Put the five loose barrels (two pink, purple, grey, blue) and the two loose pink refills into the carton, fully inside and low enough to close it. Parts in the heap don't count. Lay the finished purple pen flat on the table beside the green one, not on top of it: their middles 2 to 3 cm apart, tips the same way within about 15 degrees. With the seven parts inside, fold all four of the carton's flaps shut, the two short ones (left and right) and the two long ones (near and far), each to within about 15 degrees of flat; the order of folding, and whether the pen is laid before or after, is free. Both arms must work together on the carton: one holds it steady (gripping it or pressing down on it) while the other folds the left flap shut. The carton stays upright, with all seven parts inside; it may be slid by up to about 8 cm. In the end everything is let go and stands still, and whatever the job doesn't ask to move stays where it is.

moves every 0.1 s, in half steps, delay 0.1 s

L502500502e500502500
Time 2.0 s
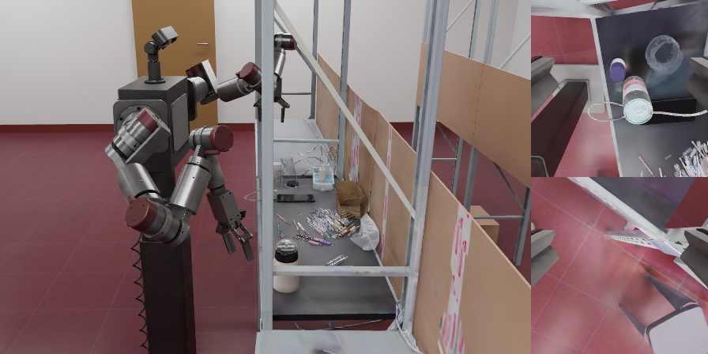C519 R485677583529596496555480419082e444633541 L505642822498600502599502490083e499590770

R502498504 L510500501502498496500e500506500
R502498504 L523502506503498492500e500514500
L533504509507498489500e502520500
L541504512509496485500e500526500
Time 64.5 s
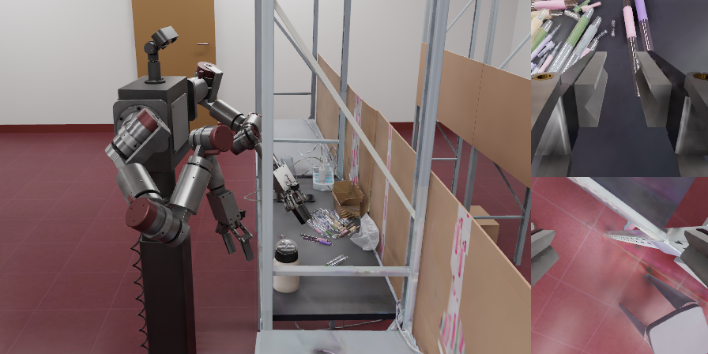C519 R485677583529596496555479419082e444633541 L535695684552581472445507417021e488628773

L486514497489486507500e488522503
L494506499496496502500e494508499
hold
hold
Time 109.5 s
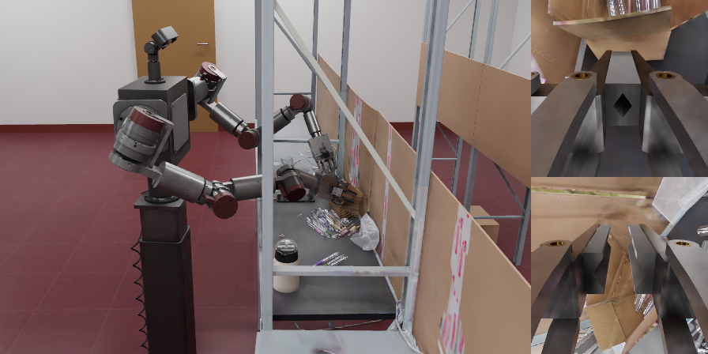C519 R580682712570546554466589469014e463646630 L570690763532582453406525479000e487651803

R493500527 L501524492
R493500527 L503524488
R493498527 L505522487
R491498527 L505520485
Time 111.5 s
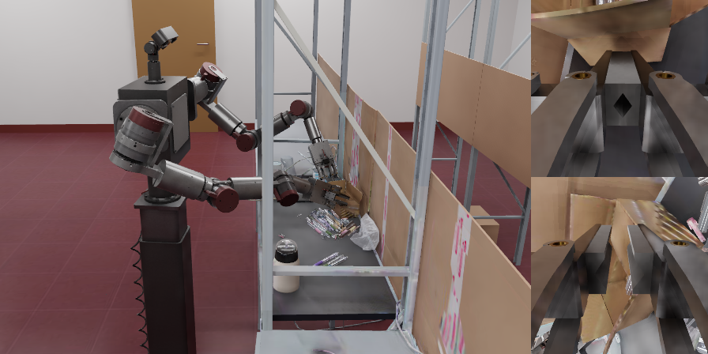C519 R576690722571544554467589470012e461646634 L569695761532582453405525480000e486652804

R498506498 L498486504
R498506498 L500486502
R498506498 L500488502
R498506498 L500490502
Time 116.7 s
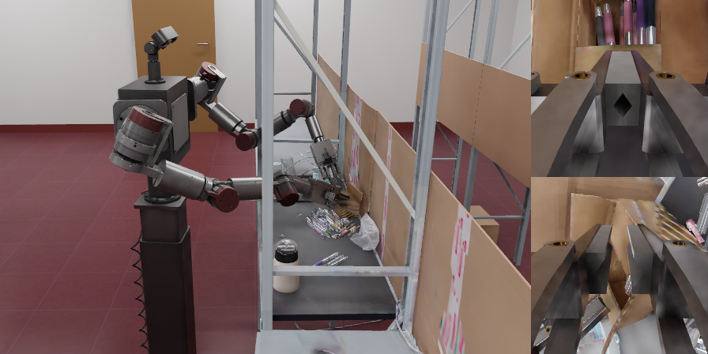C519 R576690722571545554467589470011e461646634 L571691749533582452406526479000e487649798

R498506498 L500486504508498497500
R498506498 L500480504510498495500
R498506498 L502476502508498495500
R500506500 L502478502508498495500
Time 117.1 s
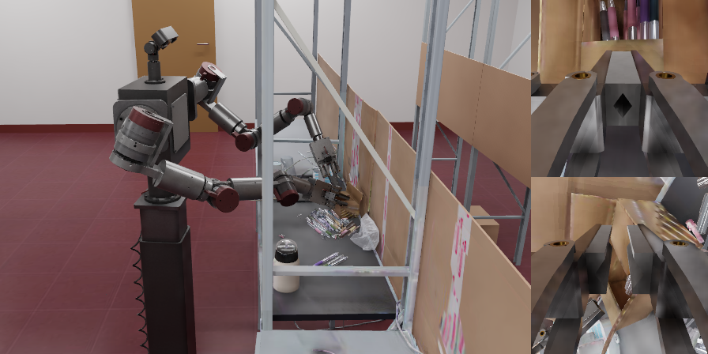C519 R576690722571544554467589470011e461646634 L571688751535584458407529478000e488649798

R498506498 L502476502508498495500e507494507
R498504498 L502478502508498495500e507494509
R498506498 L503480506507500493500
R498506498 L502478504508500495500
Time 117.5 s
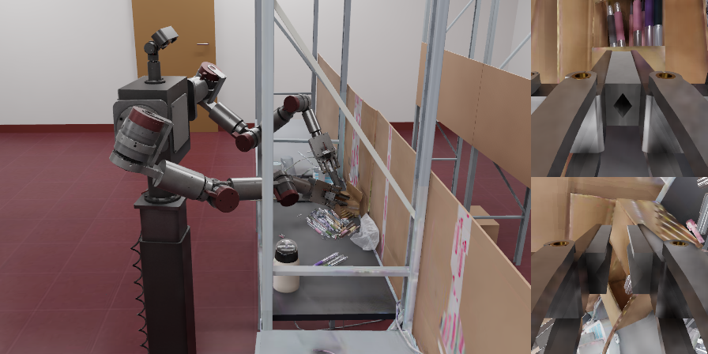C519 R576690722571544554467589470011e461646634 L571683751539584463408534479000e489647798

R498506498 L502478504508498495500
R500504498 L502486502
R498506498
R498506498
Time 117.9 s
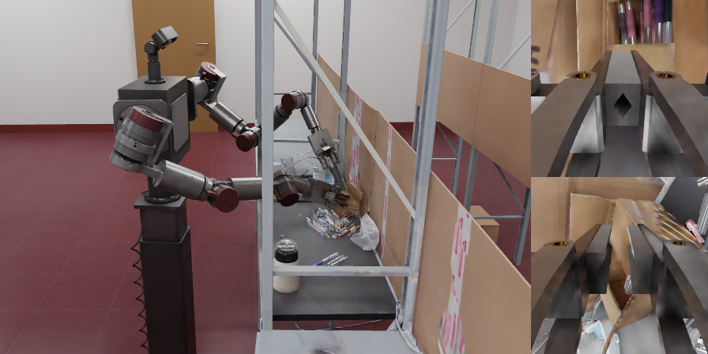C519 R576690722571544554467589470011e461646634 L572680752542584466409536479000e490646798

R498506498
R498506498
R498506498
R498506500
R500506498
R500506498
R498504498
R498506498
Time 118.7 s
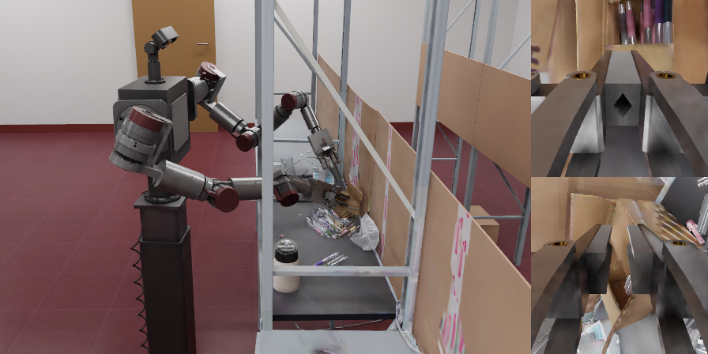C519 R576690722571545554467589470011e461646634 L572680752542584466409536479000e490646797

R498506498
R498506498
R498506498
R498506498
R498506500 L531496507511504489500e506492501
R498506498 L585486524531510469500e516480502
R498506498 L595478529535512466500e516478502
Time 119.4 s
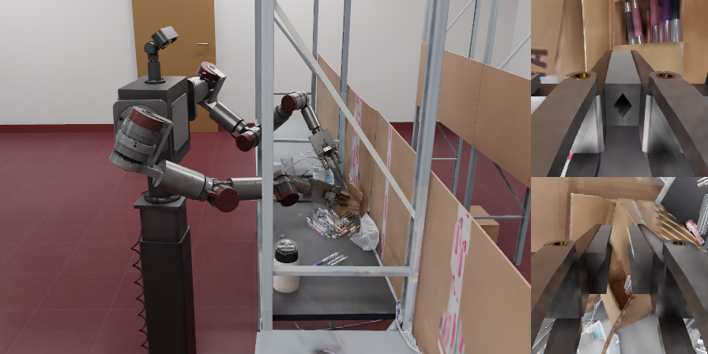C519 R576690722571544554467589470011e461646634 L580679753549583473413548487000e490645797

R498506498 L548486515517506484500e510486501
R498504500 L510496503
R498506498
R498506498
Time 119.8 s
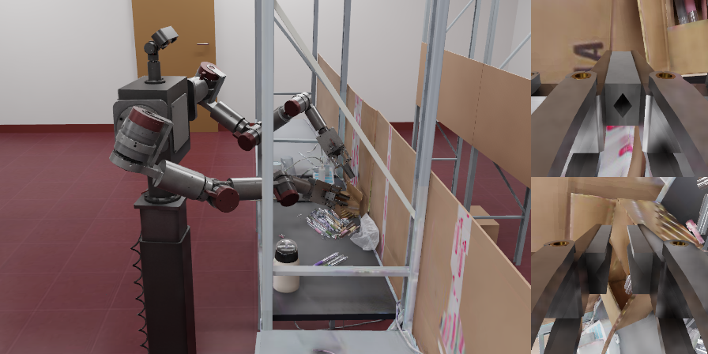C519 R576690722571544554467589470011e461646634 L586677755554581478416554494000e492643798

R498506498
R498506498
R498506500
R498506498
R498504498
R498506498
R498506498
R498506498
R498506500
R498506500
R498506498
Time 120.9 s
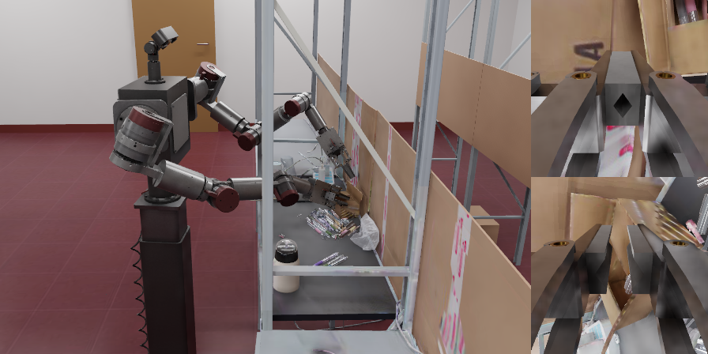C519 R576690722571544554467589470011e461646634 L586677755554581478416554494000e492643798

R498506498
R498506498 L504508500
R498506498 L506518501
R498506498 L504524502
R498506498 L500528502
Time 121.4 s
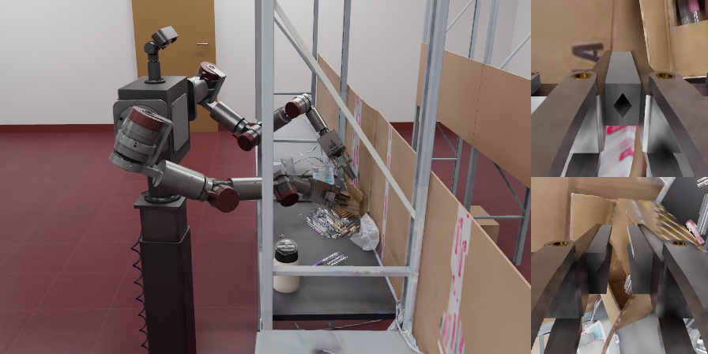C519 R576690722571544554467589470011e461646634 L587680755555581478417555493000e491644798

R498506498 L492524499
R498504500 L485518495
R498506498 L479514494
R498506498 L473510493
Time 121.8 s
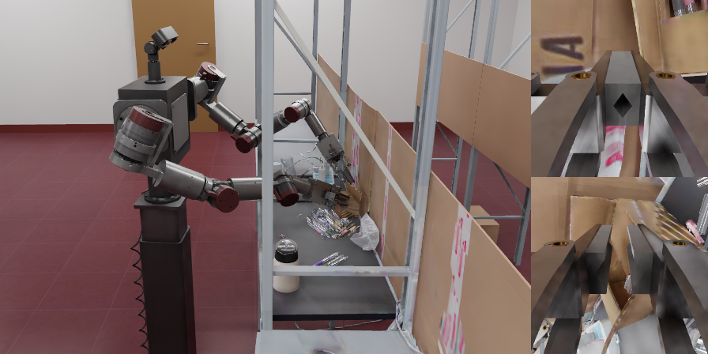C519 R576690722571544554467589470011e461646634 L585684755555581478417555493000e489647799

R498506500 L473510493e489512511
R500506498 L475510492e491512513
R498506498 L479516494
R498504498 L481522494
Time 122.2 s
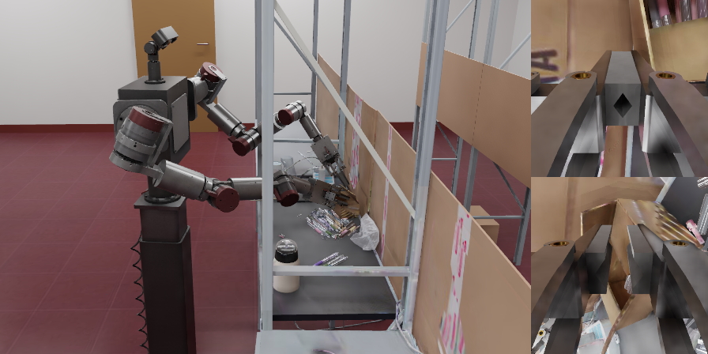C519 R576690722571544554467590470011e461646634 L580686753555581478416555493000e486650800

R498506498 L483524494
R498506498 L485524495
R498494498 L488522497
R496482496 L492520499e496506517
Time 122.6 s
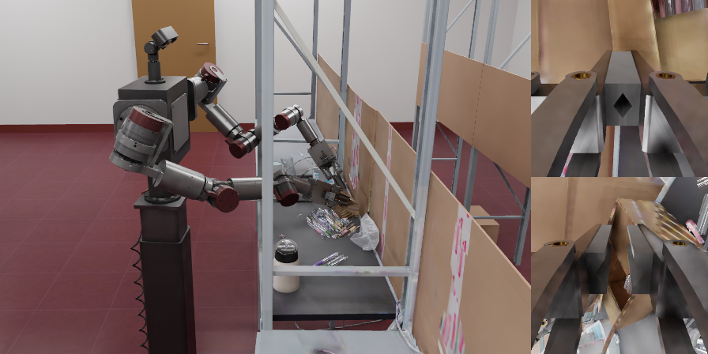C519 R575690722571545554467589469011e461646634 L577690753555581478416555494000e484652800

R493478495 L491502495502496500500e501500510
R495476494 L489486495502492498500
R495478494 L489478491500492498500
R493476493 L487478489500494498500
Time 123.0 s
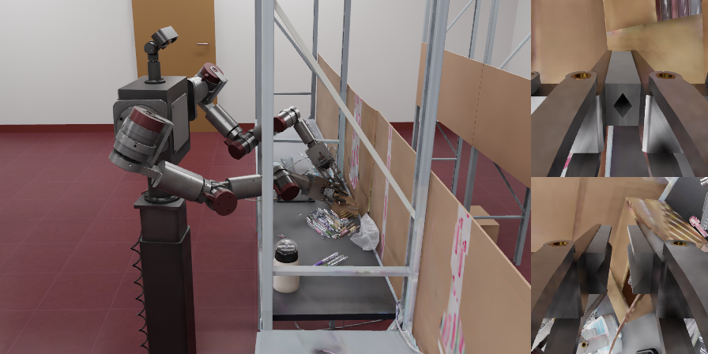C519 R574685721570546554467589469012e460648633 L575689751556581481417555490000e483652800

R491478491 L489478489502494498500
R489478491e500512484 L489478489502494498500
R489480491e502510484 L489476489500494498500e508490499
R493476489 L487478489500492498500e510488501
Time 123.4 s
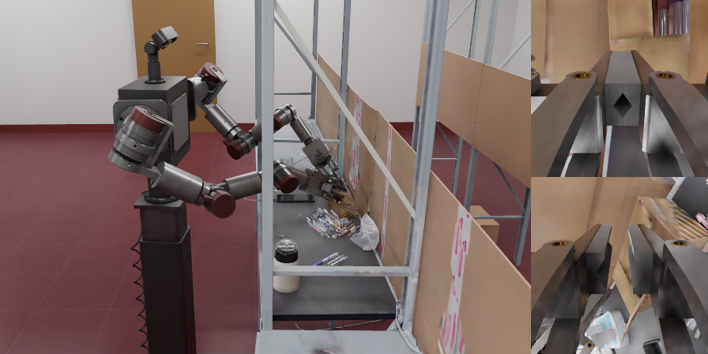C519 R572680719570546554466589469012e459649632 L572684748558580484419556486000e483651797

R491478489 L489478491502494498500
R489478491 L489478491502494498500
R495488494 L493486495
L498496496
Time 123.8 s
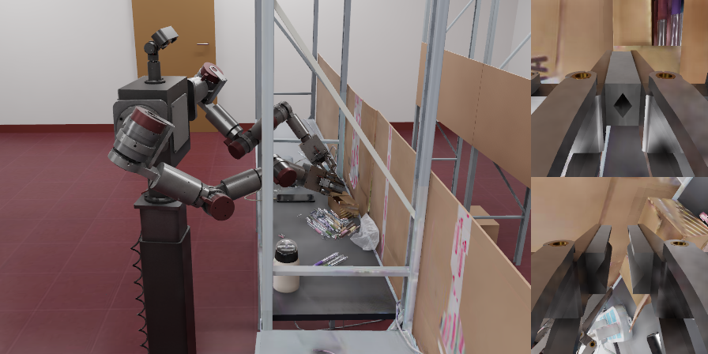C519 R570676718570546554467589468012e458651630 L570680748560579488420558482000e484650796

hold
hold
L462506466e484508479
L392510406e450516439
L375508394e441516429
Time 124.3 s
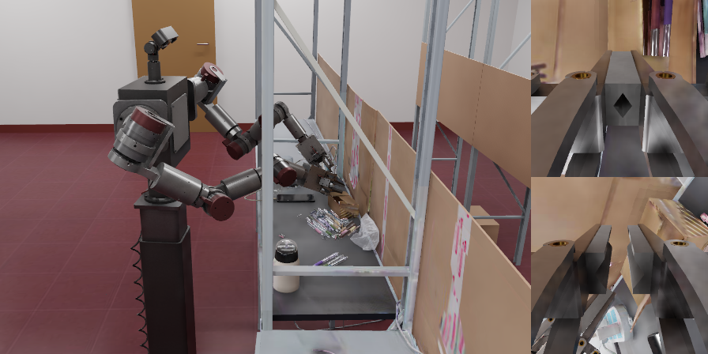C519 R570676718571546554467589468012e458651630 L561681739560579489421558481000e482650792

L427504437e466508461
L482502482
hold
hold
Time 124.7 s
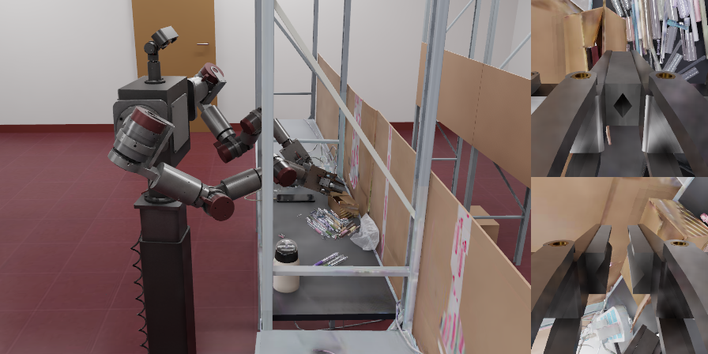C519 R570676718571546554467589468012e458651630 L552681731560579487420558483000e476652785

hold
L500512502
L502522502
L502528502
L502528502e517500534
L502528502e524498538
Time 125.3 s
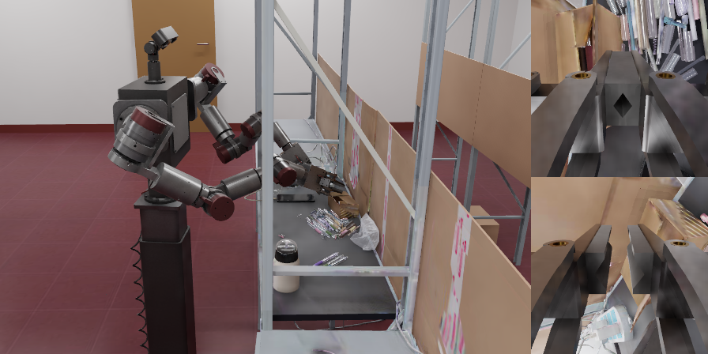C519 R570676718571546554467589468012e459651630 L552687731559579487420557481000e475653787

L507526505
Re509500489 L511520505
Re509500487 L508518503
L515506505e522490522
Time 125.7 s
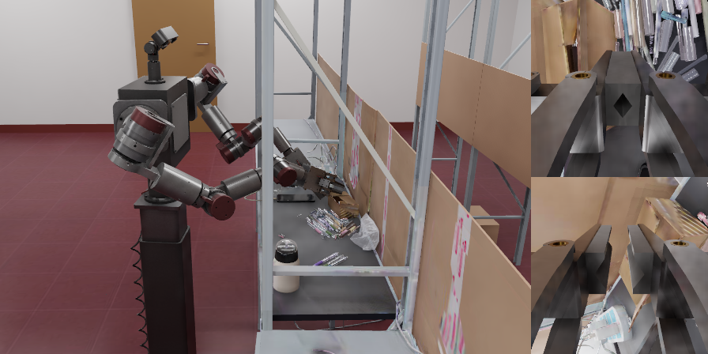C519 R570676717571546554466589468012e459651629 L554690731560579487420558482000e479653792

L521496506e530482521
L527488509
L525486508
L523486506
